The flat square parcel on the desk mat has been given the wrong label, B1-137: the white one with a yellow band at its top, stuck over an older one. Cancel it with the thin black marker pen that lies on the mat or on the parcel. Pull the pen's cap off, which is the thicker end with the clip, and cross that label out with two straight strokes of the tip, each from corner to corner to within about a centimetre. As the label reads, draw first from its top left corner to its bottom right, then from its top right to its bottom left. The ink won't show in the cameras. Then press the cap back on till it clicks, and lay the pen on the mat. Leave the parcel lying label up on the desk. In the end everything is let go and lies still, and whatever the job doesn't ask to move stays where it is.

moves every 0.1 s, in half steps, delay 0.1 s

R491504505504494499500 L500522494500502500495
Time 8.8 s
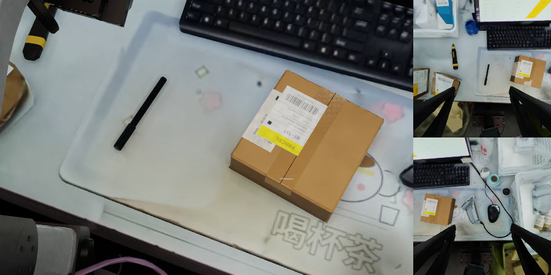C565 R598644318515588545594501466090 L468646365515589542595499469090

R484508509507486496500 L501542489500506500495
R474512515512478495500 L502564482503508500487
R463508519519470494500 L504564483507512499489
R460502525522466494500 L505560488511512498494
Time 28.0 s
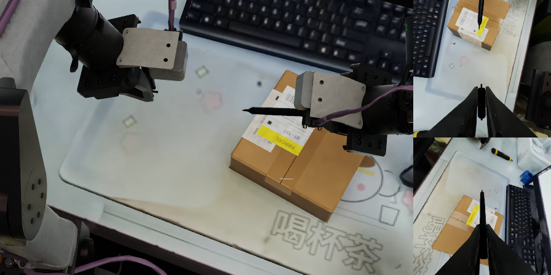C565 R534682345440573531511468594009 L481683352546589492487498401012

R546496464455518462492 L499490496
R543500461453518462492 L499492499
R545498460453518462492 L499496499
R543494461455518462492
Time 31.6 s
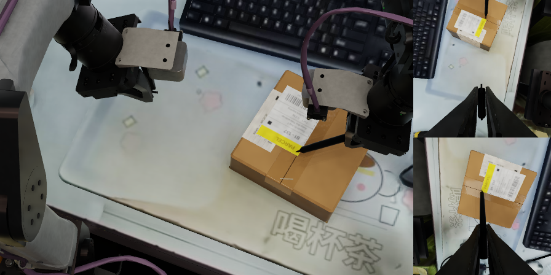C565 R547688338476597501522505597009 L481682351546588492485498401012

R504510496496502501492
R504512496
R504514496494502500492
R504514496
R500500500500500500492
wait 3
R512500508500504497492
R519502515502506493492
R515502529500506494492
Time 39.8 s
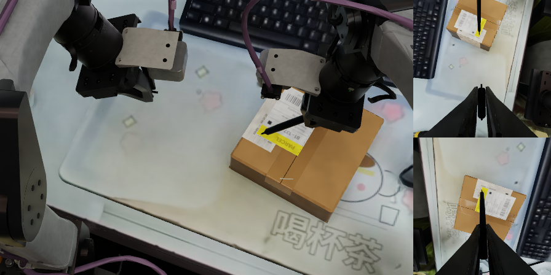C565 R534687346478598502522503598009 L481681351546588492485498401012

R493488501504500504492
R494490500
R494490500
R494490500
R494490500
R494492500
R494490500
R489490502504498504492
R483490502504496504492
R484492503504496504492
R486496502
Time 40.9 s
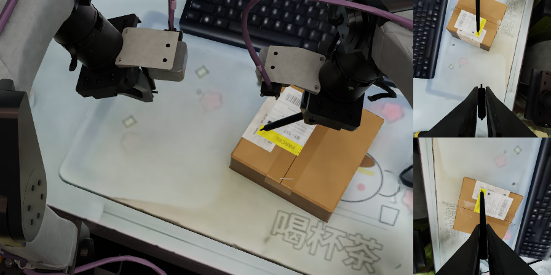C565 R534687346478598503522502598009 L481681351546588492485498401012

R489498502501498504492
R491500502
R492502500
R492504500497498503492
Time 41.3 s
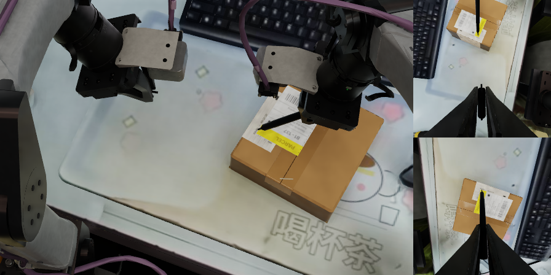C565 R533687347478597504521501598009 L481681351546588492485498401012

R492508500
R492510500
R492512500
R492514500494500502492
R492516500494500502492
R493518498493498501492
R493520498493498501492
R493522498493498501492
R493522498493498501492
R493522498493498501492
R493524498491498502492
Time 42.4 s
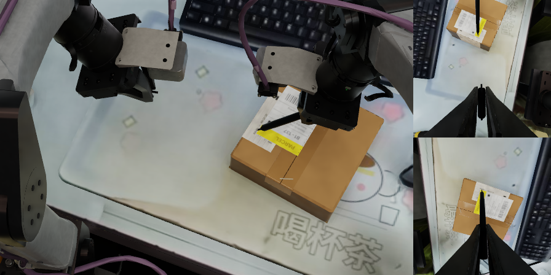C565 R533687347478597503521502598009 L481681351546588492485498401012

R493524498491498502492
R493524498491498502492
R493524498493498501492
R493526498490498501492
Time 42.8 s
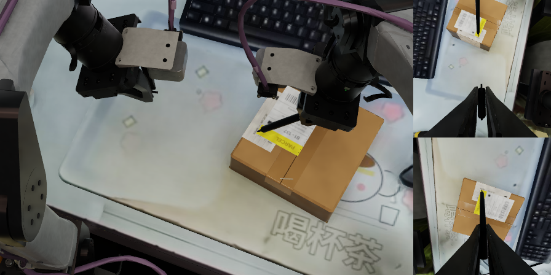C565 R533688347478598502521503598009 L481681351546588492485498401012

R493528498490498501492
R500500500500500500492
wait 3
R510514499496502496492
R523526498492504491492
R534526502491508492492
R547524504491512492492
R556524506488514492492
R563524505486516491492
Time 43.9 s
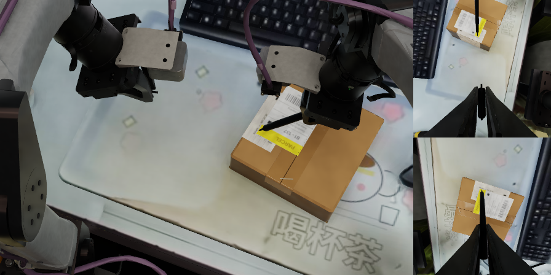C565 R536688347477597502525504597009 L481681351546588492485498401012

R562524506485516489492
R562522506485514489492
R562524506485514489492
R563524505486516491492
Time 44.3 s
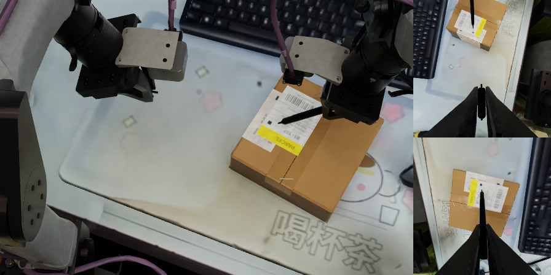C565 R542688349476597501532506595009 L481681351546588492485498401012

R563522505488514489492
R563526505488514489492
R563526508488514489492
R563526508486514491492
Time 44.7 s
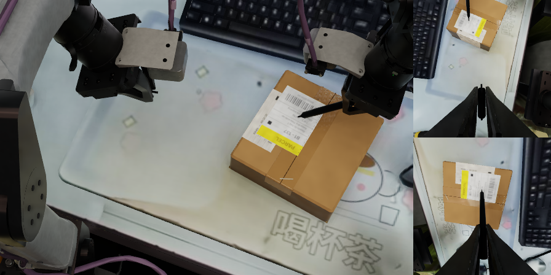C565 R548688351476597501538508592009 L482681351546588492485498401012

R562526509486514491492
R559526506488512489492
R551530503488510489492
R547530501488508489492
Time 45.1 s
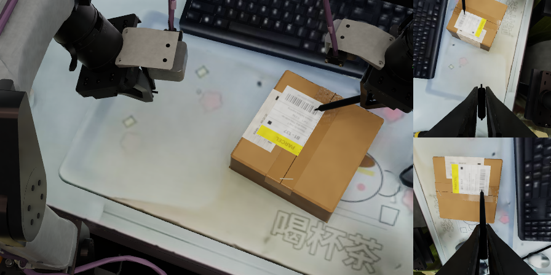C565 R555688353476597502544510589009 L482681351546588492485498401012

R542532502488508489492
R542532502489508488492
R544530504491508490492
R547530504491508490492
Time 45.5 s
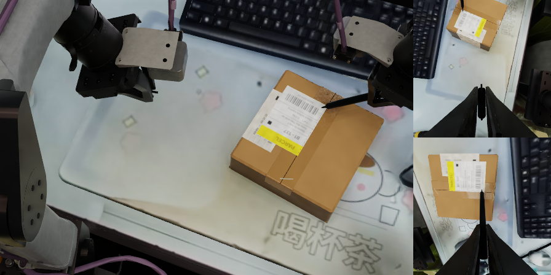C565 R556688354476597501546510588009 L482681351546588492485498401012

R542530502491508490492
R537530502489506488492
R530530500489504488492
R528528499489502488492
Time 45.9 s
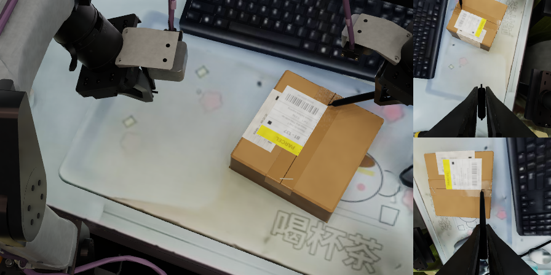C565 R558688354475597501548511587009 L482681351546588492485498401012

R500500500500500500492
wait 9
R503476500507500499492
R501452499514500498492
R490442498528494504492
R476440494538488512492
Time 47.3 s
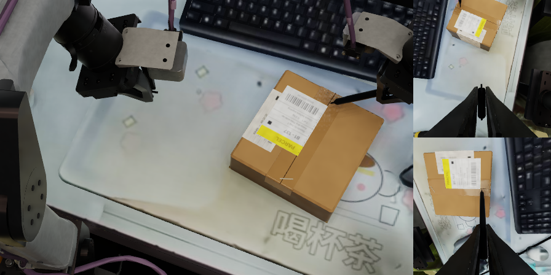C565 R559686354477597504548508587009 L482681351546588492485498401012

R461462495540482521492
R449480503541476528492
R441494509544472531492
R438496512546470534492
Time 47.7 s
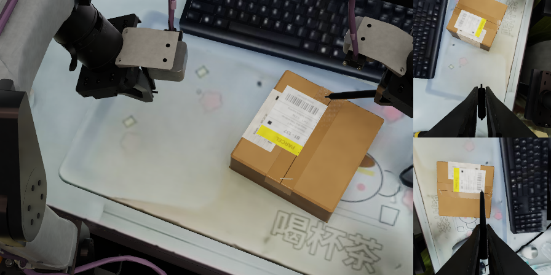C565 R556682351471594518543496590009 L482681351546588492485498401012

R437488516550468535492
R435478520553466536492
R435476520555466534492
R434476519555466534492
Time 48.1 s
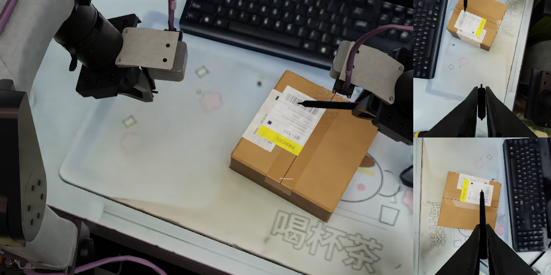C565 R548685349454584530532484593009 L482681351546588492485498401012

R434476516555466534492
R435472515556466536492
R435470515556466536492
R436466512556466536492
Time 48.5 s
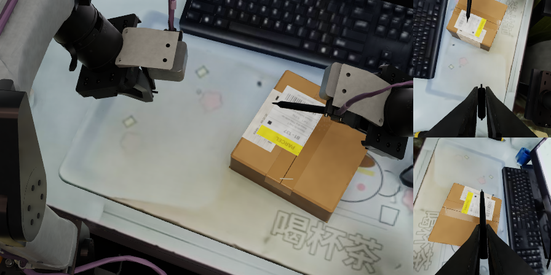C565 R541688348440570538524470592009 L482681351546588492485498401012

R434464510556466536492
R432462507558464534492
R436462506555466531492 L524498497499502496490
R444460507551470530492 L541496495498504494490
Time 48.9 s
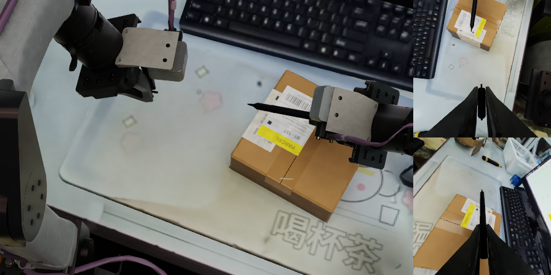C565 R533688347427553543519455588009 L482681351546588492485498401012

R454464506544474525492 L554496495499504493490
R461470505533478522492 L550496499500502492490
R460478503524480518492 L540496502500498492490
R460482501519484515492 L531498505500496494490
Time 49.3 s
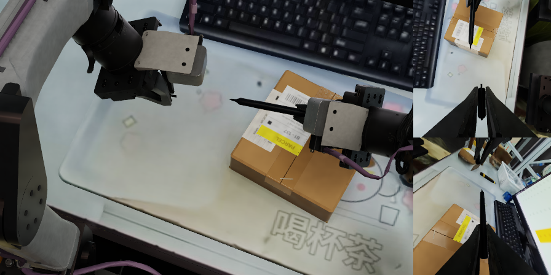C565 R529685348420540545516442580009 L489681350548587489481498402012

R462486499515486514492 L527500503
R466490498511488512492 L523500501
R469490498508488512492 L523500501
R469494498506488510492 L520500501
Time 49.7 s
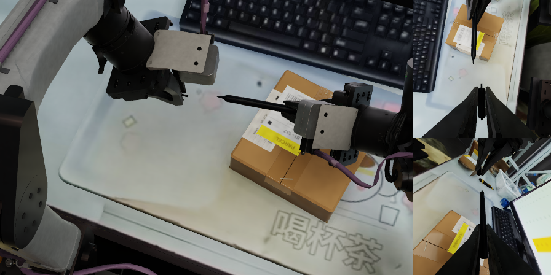C565 R525684349417535544515438577009 L492681350548587489482498402012

R469496495506488510492 L521500500
R475496496505490509492 L517500501
R481496493504492507492 L513502502
R485496495502492506492 L507502502
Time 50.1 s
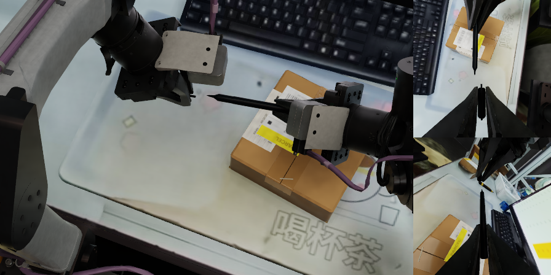C565 R523684349416532544515437576009 L494681350548587489482498402012

R488498495501492507492 L504502502
R489498494500492506492 L504502502
R489500494500492506492 L506502500
R489500494500492506492 L504502502
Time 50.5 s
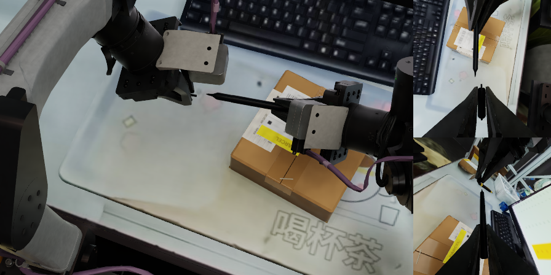C565 R522684349416532544515437576009 L494681350548587489482498402012

R489500494500492506492 L506502500
R489500494500492506492 L504502499
R489500494500492506492 L504502499
R489500494500492506492 L504502499
R490498495501494504492 L504502499
R493496495503496503492 L504502499
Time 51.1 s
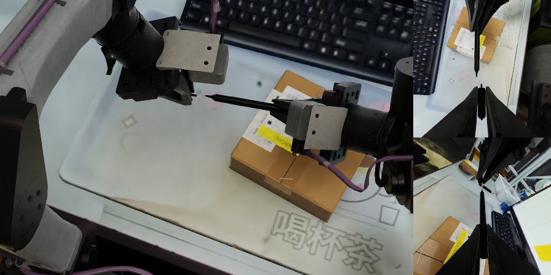C565 R522684349415531542515437577009 L494681350548587490483498402012

R496496498 L504502499
hold
hold
hold
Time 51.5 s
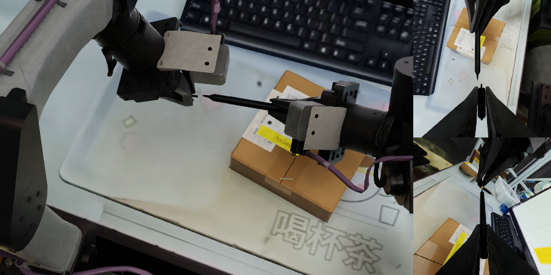C565 R521684349414530542515437576009 L495681350549587490483498401012

hold
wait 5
L502500506503502500490
L505502509506504500490
L505502509506504500490
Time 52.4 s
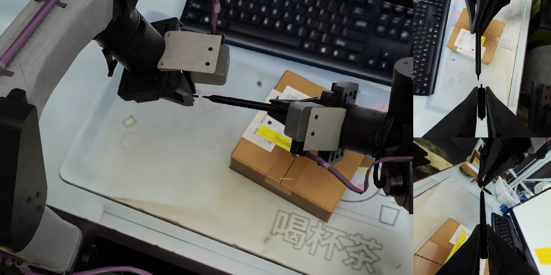C565 R521684349414530542515437576009 L495681350549586490482498402012

L502502509
L500502506
L498502504
L498502504
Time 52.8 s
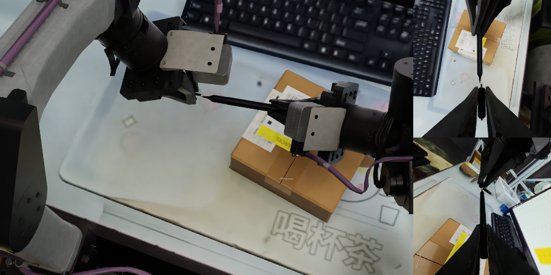C565 R521684349414530542515437576009 L496681350549586491482500402012

L498502504
L498502504
L498502504
L498502504
L498502504
L498502504
L498502504
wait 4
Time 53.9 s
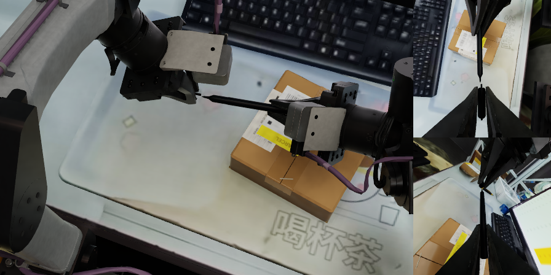C565 R521684349414530542515437576009 L496681350549586491481500402012

hold
hold
hold
hold
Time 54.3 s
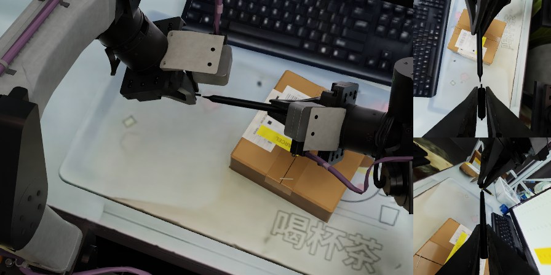C565 R521684349414530542515437576009 L495681350549587490481500402012

hold
L505498503
L511498503501498499490
L514498504
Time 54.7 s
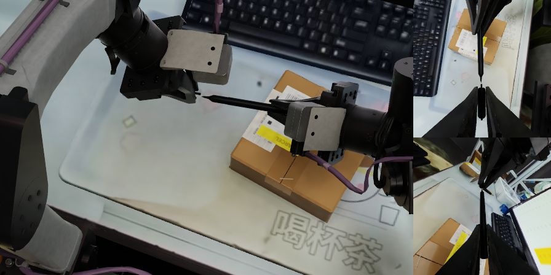C565 R521684349414530542515437576009 L496681351549587491481501402012

L516498499
L516498499
L514498498
L517498498
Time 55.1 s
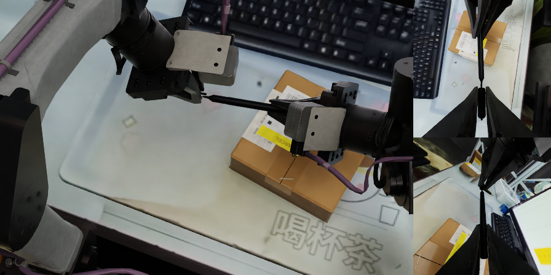C565 R521684349414530542515436576009 L498681351549587491480501402012

L518498500
L521500500500494497490
L517500501500494497490
L520500501
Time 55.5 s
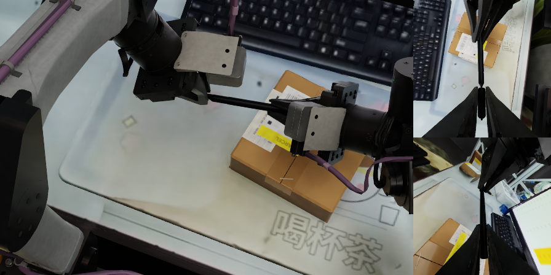C565 R521684349414530542515436576009 L500681350548587491481501402012

L521500500
L521502500
L521502500
L521504500499498499490
